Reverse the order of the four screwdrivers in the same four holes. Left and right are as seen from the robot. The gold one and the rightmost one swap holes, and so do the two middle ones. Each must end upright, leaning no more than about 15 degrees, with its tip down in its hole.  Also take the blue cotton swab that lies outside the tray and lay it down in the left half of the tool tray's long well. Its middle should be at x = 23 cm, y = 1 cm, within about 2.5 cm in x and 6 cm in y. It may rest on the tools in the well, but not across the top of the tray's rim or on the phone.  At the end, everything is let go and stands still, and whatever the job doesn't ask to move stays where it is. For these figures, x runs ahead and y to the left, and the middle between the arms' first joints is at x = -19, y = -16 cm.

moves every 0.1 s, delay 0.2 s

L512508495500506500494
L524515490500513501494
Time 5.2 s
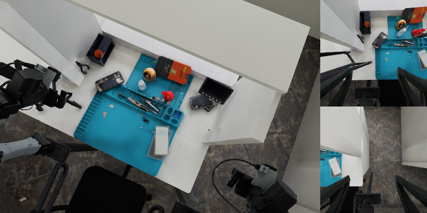C579 R584700224517588543591503458098 L407699310523588542590497456098

L528518488500515501500
L530518486500517501493
L532519485501519501493
L530518486501518501500
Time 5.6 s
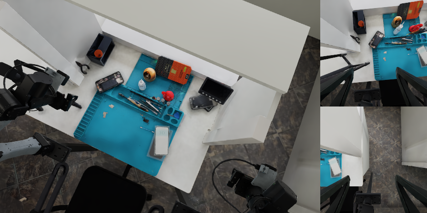C579 R584700224517588543591503458098 L415704307527588540585498447090

L531520485500519502492
L533521485500521502492
L531521486500520502500
L531522485500520502493
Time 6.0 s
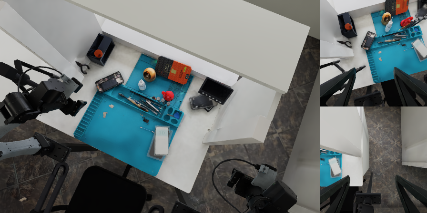C579 R584700224517588543591503458098 L425710303534587535574498432080

L533522483500521502493
L531521484500520502500
L531523484500520503493
L533523483500521502493
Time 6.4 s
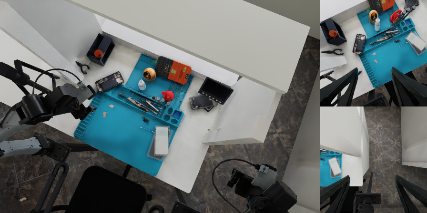C579 R584700224517588543591503458098 L437717298539588527558499419072

L530521484500520502500
L531523483500521502493
L533523482500522502493
L530521482500520502500
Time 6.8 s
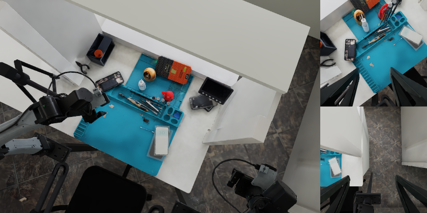C579 R584700224517588543591503458098 L447724295542589520542500409063

L531522482500521502492
L534520482500522500492
L532518483500521500500
L534517483500521500493
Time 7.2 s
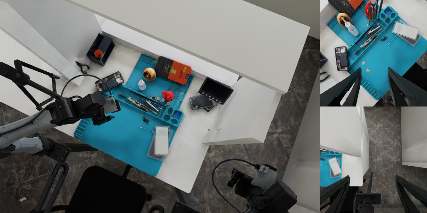C579 R584700224517588543591503458098 L455731291542590512527500404054

L538513483501522498493
L538509484502521497500
L538510483501522497493
L540510483501522497493
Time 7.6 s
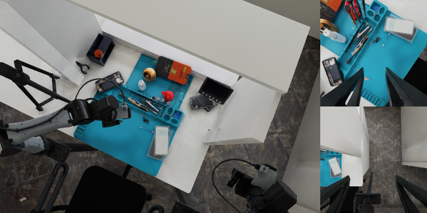C579 R584700224517588543591503458098 L465740285541591502507499400046

L538508485501521496500
L537512483501521497493
L539513483501522496493
L538512483501521496500
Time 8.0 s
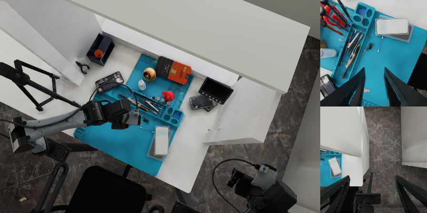C579 R584700224517588543591503458098 L474746282540592496491499400039

L535518483500521497495
L533520485500519497495
L528518486500516496500
L521518488500513496500
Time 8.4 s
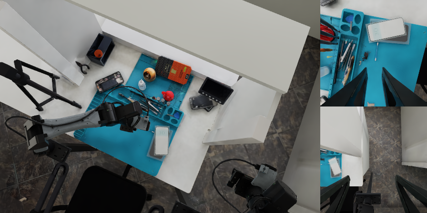C579 R584700224517588543591503458098 L484755278538592488472498404031

L515514491500509496500
L512513493500507497500
L508511493500506498500
L505514492499505499500
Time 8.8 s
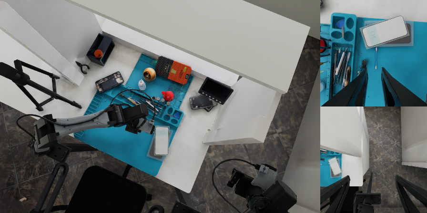C579 R584700224517588543591503458098 L487759277539591486467500406031

L503514492499504499500
L501516492499504500500
L499518492499504501500
L500517492499504501500
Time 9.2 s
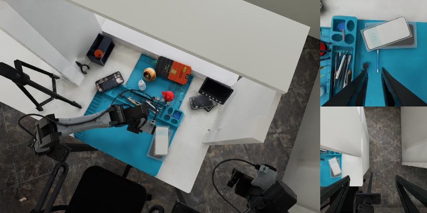C579 R584700224517588543591503458098 L489761277541590486466501406031

L500517492499504501500
L500516492498504501500
L500513492498503501500
L500510492499503501500
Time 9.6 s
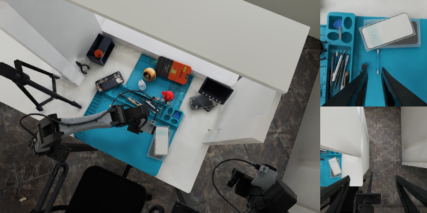C579 R584700224517588543591503458098 L489764277540591486465501406031

L500508492499503500500
L501507492499503500500
L500507492499503500500
L501506492499503500500
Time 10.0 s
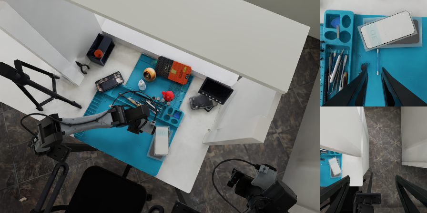C579 R584700224517588543591503458098 L488765277540591486465501406031

L500506493499503501500
L500504496
L500502499
hold
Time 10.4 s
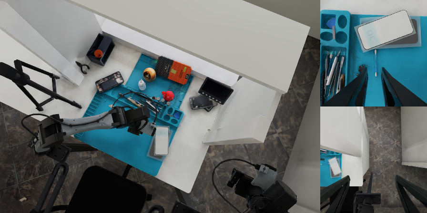C579 R584700224517588543591503458098 L489767275539591484463500407031

hold
hold
hold
hold
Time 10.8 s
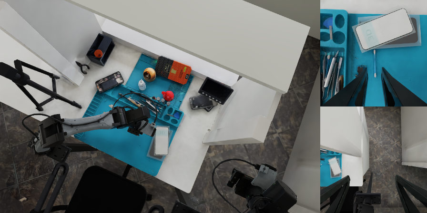C579 R584700224517588543591503458098 L488767275539591484462499407031

L501498501
L501498501
L502498501
L502498501
L502498501
L502498501
L502498501
L502498501
L501498501
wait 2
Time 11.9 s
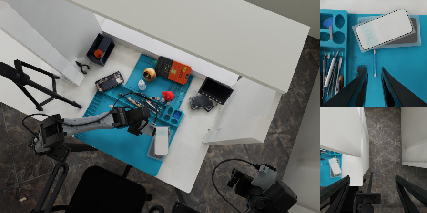C579 R584700224517588543591503458098 L489767275539591484462500407031

hold
L501507499499498499500
L501513498499497499500
L499519497498496500500
L493526494497496504500
L492527493497496504500
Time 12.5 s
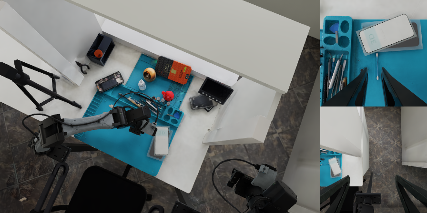C579 R584700224517588543591503458098 L491767275543589485464502407031

L492523494498497504500
L492520494498498503500
L493517495499498503500
L492518495499498503500
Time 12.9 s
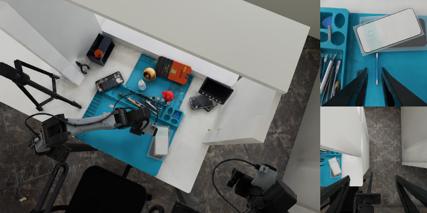C579 R584700224517588543591503458098 L491771275543589485465500406031

L492519495499498503500
L492518495499499504500
L492515495499499504500
L492512496499499503500
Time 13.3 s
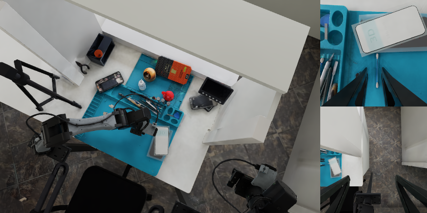C579 R584700224517588543591503458098 L491774275543589485466500406031

L493509496
L493509496
L493509496
L494507496
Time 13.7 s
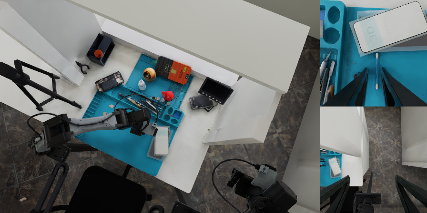C579 R584700224517588543591503458098 L491775275542589484466500406031

L494507497
L493507497
L493507497
L493507497500500503469
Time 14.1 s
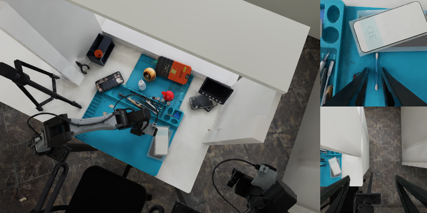C579 R584700224517588543591503458098 L491775275543589484467499406031

L493507497500500503469
L493507497500500503491
L493507497500500503500
L493507497500500503500
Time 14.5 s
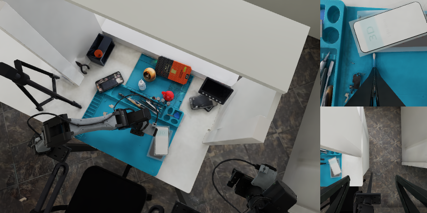C579 R584700224517588543591503458098 L491775275543589484467500406001

L493507497500500503500
L493507497500500503500
L493507497500500503500
L493507497500500503500
L493507497500500503500
L493507497500500503500
L493507497500500503500
L493507497500500503500
L493507497500500503500
L493494497
L493482497
L495469498
L501457500
L508458503502499495500
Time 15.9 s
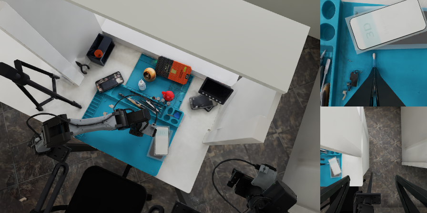C579 R584700224517588543591503458098 L486775273535592482466495406001

L514459506503499492500
L516463507503499491500
L515465507503499491500
L514467506503499492500
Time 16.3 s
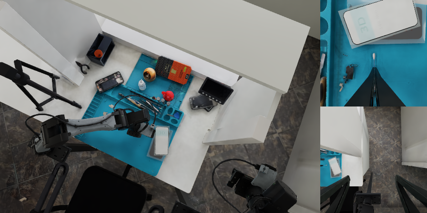C579 R584700224517588543591503458098 L486773272534592482467493406001

L513467506503499492500
L511471505503500493500
L507481504502500495500
L502494502
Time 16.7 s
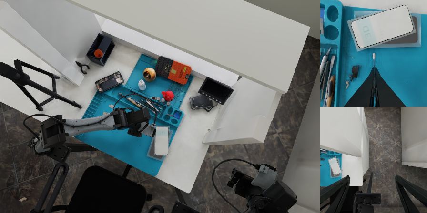C579 R584700224517588543591503458098 L489766273539591484467497406001

L499503501
L499505501
L499504501
L499504500
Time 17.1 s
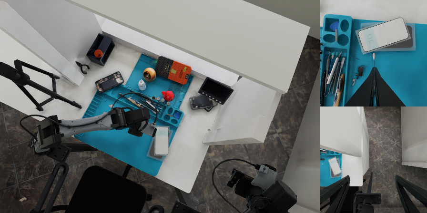C579 R584700224517588543591503458098 L489764275541590485467499406001

L499504500
L499504500
L499504501
L499504500
L499504500
L499504500
L499504500
L499503500
L499504500
L499504501
L499503500
L499503500
L490503512
L481502524
L473502533500502501500
L478498526
L479491524499504498500
L478487523499505497500
L473485526499505496500
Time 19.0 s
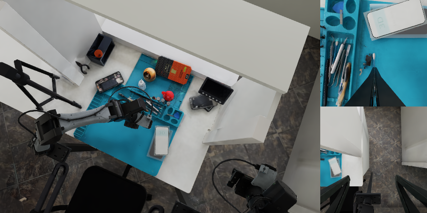C579 R584700224517588543591503458098 L483767285538591486468498405001

L481483522500504495500
L481481522500504495500
L479482522500505495500
L475482527500505495500
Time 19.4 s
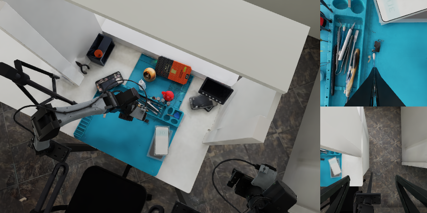C579 R584700224517588543591503458098 L476768294537592484467497406001

L481483521500504495500
L481483521500505495500
L480483522500506495500
L478482528501505495500
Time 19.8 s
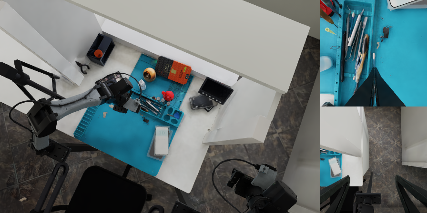C579 R584700224517588543591503458098 L468767303536592483466496406001

L486481524502504494500
L488480525502505493500
L487480528502505493500
L485482532502505493500
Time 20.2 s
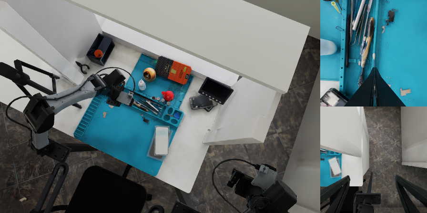C579 R584700224517588543591503458098 L460766311535592481464495407001

L489487526502504494500
L496496520501504495500
L500504515499504496500
L500508514499503497500
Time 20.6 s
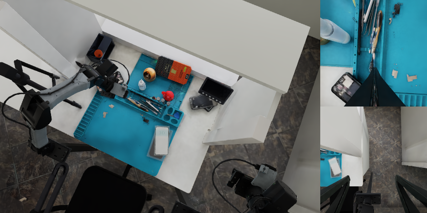C579 R584700224517588543591503458098 L456763320538591483463498407001

L499506513499502497500
L502504510499502497500
L506502508499502497500
L506503506499502497500
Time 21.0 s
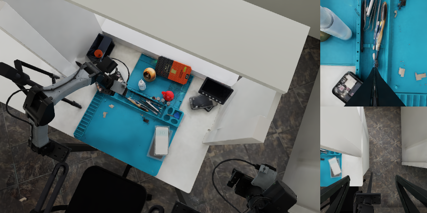C579 R584700224517588543591503458098 L455767324537591482461498408001

L506503505499501497500
L506503505499501497500
L506503506499501496500
L506501505500501496500
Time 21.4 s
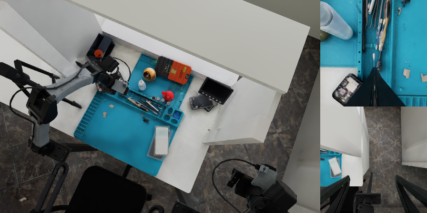C579 R584700224517588543591503458098 L456770325537591481460497408001

L505499504500501496500
L504497504500500496500
L504496503500500496500
L504496503500500497500
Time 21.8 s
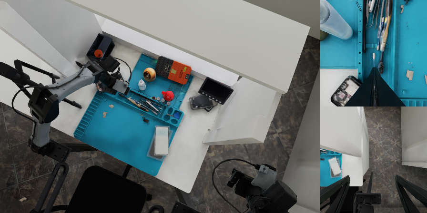C579 R584700224517588543591503458098 L457771325537591481460497408001

L503496502499500497500
L502497502
L502498502
L502499502
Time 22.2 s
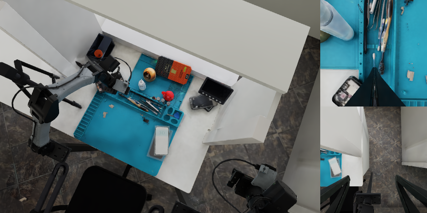C579 R584700224517588543591503458098 L457770326539590481460497408001

L502499501
hold
hold
hold
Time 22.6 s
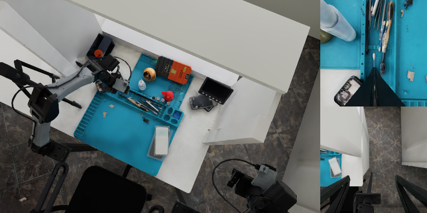C579 R584700224517588543591503458098 L458770326540590480460498408001

L502503500
L504505500
L504505500
L504505498
L506505498
L506504498
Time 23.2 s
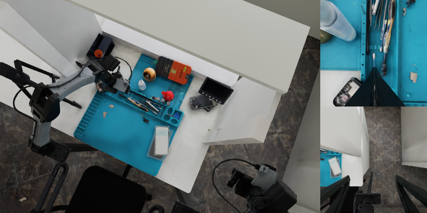C579 R584700224517588543591503458098 L458771327540590480460498408001

L505506498
L504507498
L503506497
L503507496
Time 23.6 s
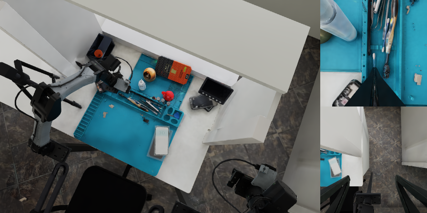C579 R584700224517588543591503458098 L459773328540590481460498408001

L502508495
L501508494
L500508493498499503500
L499507492498499503500
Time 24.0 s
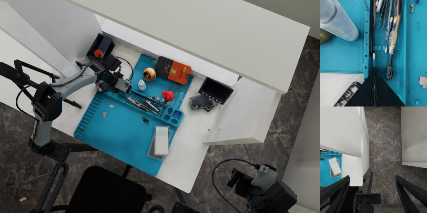C579 R584700224517588543591503458098 L460774329541589482460500408001

L499506493498499503500
L500504493
L500504493
L500504493
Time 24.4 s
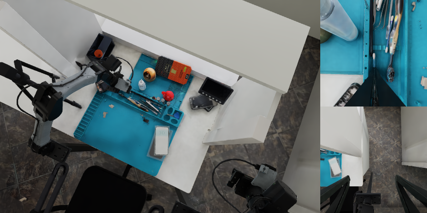C579 R584700224517588543591503458098 L460775328541589482460499408001

L499503494
L498503496
L497503498
L497503499
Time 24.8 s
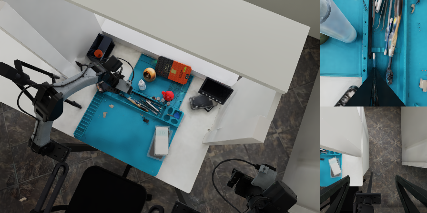C579 R584700224517588543591503458098 L460775327540590481461498408001

L498502499
L498502498
L498502499
L498502499
L498502499
L498502499
L498502499
L498502499
L500500500
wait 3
L501500501500500500514
L501500501500500500511
L501500502501500499507
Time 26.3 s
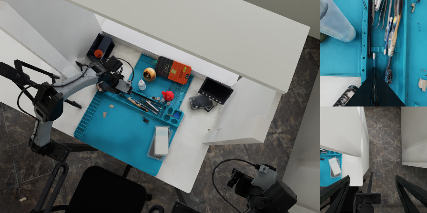C579 R584700224517588543591503458098 L460775327539590480461497408004

L502500504
L502500504
L502500504
L502485505503500498500
L503470505504500498500
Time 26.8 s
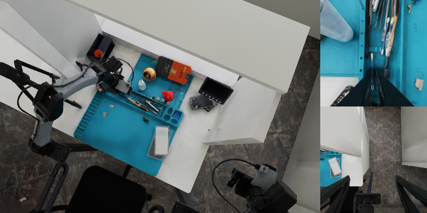C579 R584700224517588543591503458098 L460775326539590479461496408012

L503469505504500497500
L502456505505500496500
L502442504505500495500
R489507507503500499491 L504435503506497491500
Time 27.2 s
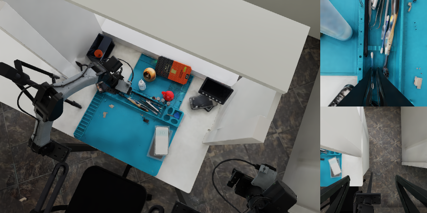C579 R584700224517588543591503458098 L458775325536591478461493408012

R477514514507500497491 L509432504508494486500
R467519516509500497500 L507436499506491485500
R465518513509503498491 L503451493502489486505
R468519513509505498491 L503462490499487485505
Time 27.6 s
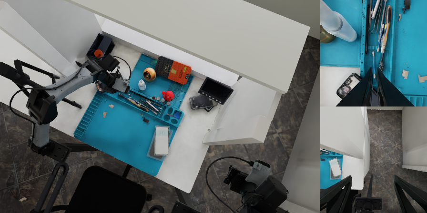C579 R578704229518585550593502464090 L457763325541590485465500406012

R470521514508506499500 L504467488497486485500
R471522513508506498491 L504468487496486484505
R472521513509507498491 L506466488497486484505
R473521513509507497495 L506467488497486484500
